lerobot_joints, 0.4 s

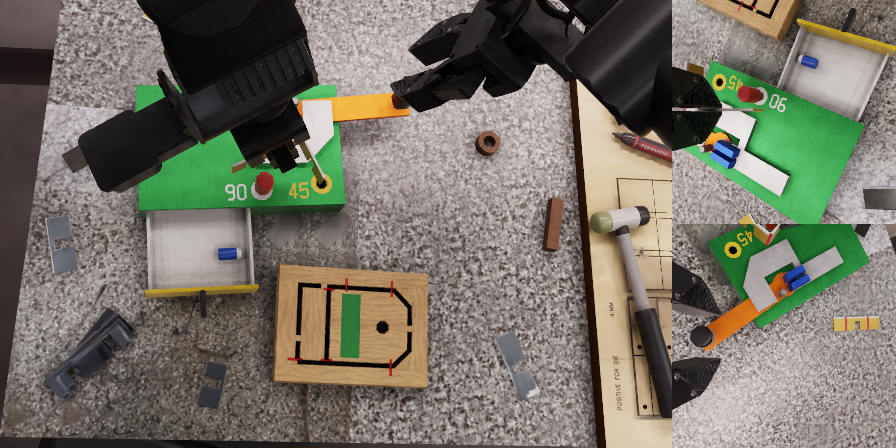R joints -86 -28 95 -81 -44 49 42, 532 -43 124, 6 34 -94, 99 -17 0, 39. L joints -88 34 -97 -99 -57 -59 -42, 415 61 115, 18 -18 -97, 70 71 0, 2. Camera 142 55 866, 28 -9 -96, 30 -94 18
{"right_j1.pos": -86.3, "right_j2.pos": -27.6, "right_j3.pos": 95.0, "right_j4.pos": -80.8, "right_j5.pos": -44.3, "right_j6.pos": 49.2, "right_j7.pos": 42.3, "right_grip.pos": 38, "left_j1.pos": -87.6, "left_j2.pos": 34.4, "left_j3.pos": -97.3, "left_j4.pos": -98.5, "left_j5.pos": -57.2, "left_j6.pos": -58.6, "left_j7.pos": -41.8, "left_grip.pos": 2}

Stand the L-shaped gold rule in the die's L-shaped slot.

{"right_j1.pos": -86.3, "right_j2.pos": -27.6, "right_j3.pos": 95.0, "right_j4.pos": -80.8, "right_j5.pos": -44.4, "right_j6.pos": 49.2, "right_j7.pos": 42.3, "right_grip.pos": 39, "left_j1.pos": -82.1, "left_j2.pos": 36.6, "left_j3.pos": -97.5, "left_j4.pos": -110.4, "left_j5.pos": -40.9, "left_j6.pos": -35.2, "left_j7.pos": -66.6, "left_grip.pos": 0}
